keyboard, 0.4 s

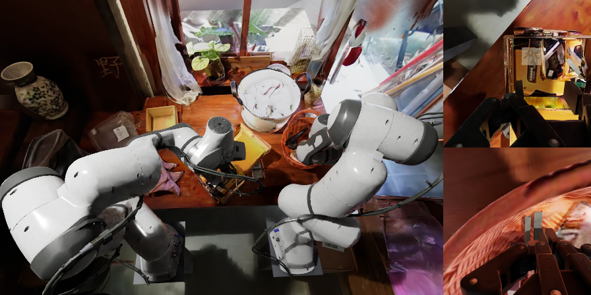R 442 1079 554, 12 99 1, -98 11 17, 8. L -3 908 403, 1 100 0, -71 0 71, 54. Camera 1105, 0 87 50, 100 0 0

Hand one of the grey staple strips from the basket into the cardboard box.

R> d2 f1 s7
